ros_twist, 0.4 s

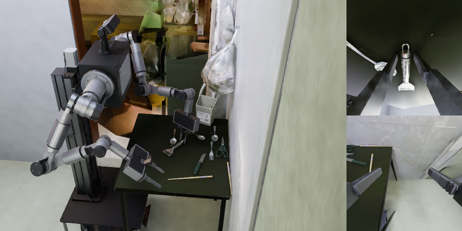R 315 -414 182, 78 -3 -62, -1 -100 4, 92. L 383 77 18, -11 -16 -98, 80 -60 1, 32. Camera 491 -1562 1322, -8 82 -56, 99 10 0

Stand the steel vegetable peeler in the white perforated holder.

right_twist: {linear: {x: 0.000, y: 0.000, z: 0.000}, angular: {x: 0.00, y: 0.00, z: 0.00}}
right_gripper: {position: 0.092}
left_twist: {linear: {x: -0.003, y: 0.001, z: -0.004}, angular: {x: 0.02, y: 0.01, z: 0.01}}
left_gripper: {position: 0.000}
